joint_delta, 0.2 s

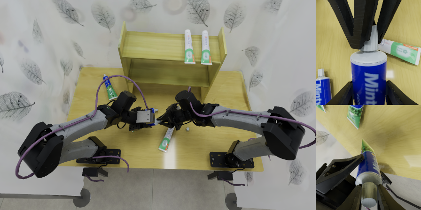R joints 55 80 39 -3 -25 106, 148 29 144, 2 78 -62, -63 -47 -62, 16. L joints -38 63 25 -17 32 43, 148 81 112, 6 -72 -69, -100 -1 -8, 34. Camera -177 41 924, 46 0 -89, 3 -100 1

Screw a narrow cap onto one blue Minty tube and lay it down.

R498504500510493544493 L501498499504497501480
